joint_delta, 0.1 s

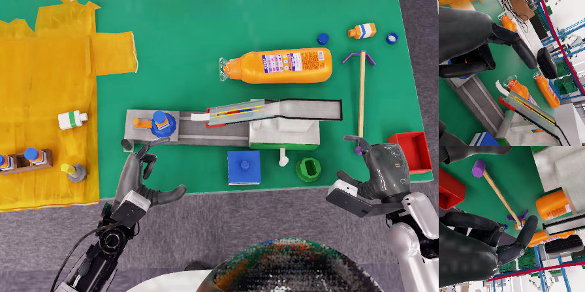R joints 18 -22 0 -113 44 5 -9, 327 -267 164, 51 52 -68, 83 -10 55, 70, tips 25 101 142, 36 147 157, 23 95 76, -2 102 77, -25 106 74. L joints 11 10 -25 -99 -9 14 -25, 302 104 220, 32 -95 0, -91 -31 -26, 89, tips 54 -85 142, 52 -164 151, 20 -97 66, 0 -104 68, -17 -108 66. Camera 145 9 985, 24 0 -97, -1 -100 0

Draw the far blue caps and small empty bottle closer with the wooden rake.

R422369468512368695475481t500510492i499493499 L504637553433474450574485t499490497i499506500
